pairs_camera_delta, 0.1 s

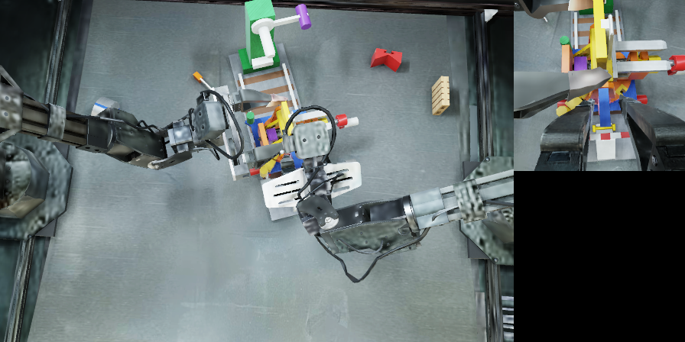R 68 -23 847, -17 -51 84, 98 -21 6, 23. L 47 -81 817, 97 -23 3, -23 -94 23, 64. Camera 948, 1 -25 -97

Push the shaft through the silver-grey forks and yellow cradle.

R: position x=-1 y=+4 z=-1 rotation rx=-0.2 ry=+0.0 rz=-0.8 grip=+1 | L: position x=-2 y=-9 z=+2 rotation rx=-0.1 ry=-0.3 rz=-1.3 grip=+1
